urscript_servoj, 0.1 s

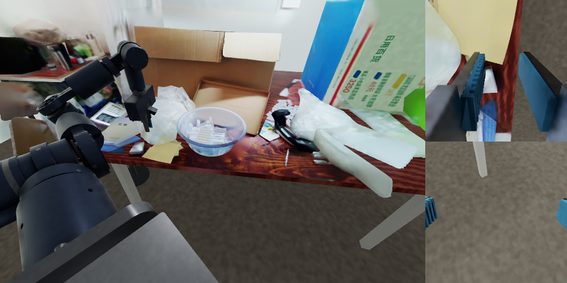R joints 111 -91 72 77 -10 -51 -157, 639 -403 -68, 75 1 -67, -1 -100 -2, 92. L joints -89 -11 69 -102 -82 111 42, 368 720 183, 1 1 -100, -76 -64 -1, 24. Torso joints 454. Base. Head 47 40. Camera 127 57 640, 53 56 -64, 73 -68 1
servoj([1.9418, -1.5816, 1.2623, 1.3379, -0.1812, -0.8949, -2.7353]) # right
rq_move(1) # right
servoj([-1.5597, -0.2005, 1.2123, -1.7725, -1.4242, 1.9404, 0.7357]) # left
rq_move(187) # left
set_torso([0.454])
set_base([0.000, 0.000, 0.0000])
set_head([0.8194, 0.6980])

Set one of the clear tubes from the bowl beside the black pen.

rq_move(190) # left
set_base([0.009, -0.001, -0.0185])
set_head([0.8179, 0.6979])
